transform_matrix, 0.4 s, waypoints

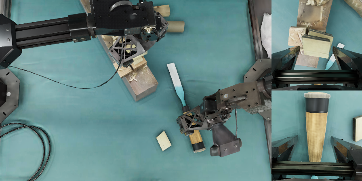R -116 -194 25, -25 14 -96, -24 95 20, 62. L 86 -10 186, 10 8 -99, 64 -77 0, 62. Camera -148 1 797, 19 -1 -98, -2 -100 1
right matrix: -0.937 -0.240 -0.252 -0.116 -0.280 0.950 0.137 -0.194 0.207 0.199 -0.958 0.025; gripper: 0.062
left matrix: 0.765 0.637 0.099 0.086 0.632 -0.771 0.082 -0.010 0.128 0.000 -0.992 0.186; gripper: 0.062

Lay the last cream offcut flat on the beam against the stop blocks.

right matrix: -0.964 -0.125 -0.236 -0.114 -0.162 0.977 0.141 -0.192 0.213 0.174 -0.962 0.068
left matrix: 0.761 0.641 0.098 0.090 0.636 -0.768 0.081 -0.002 0.127 0.000 -0.992 0.235
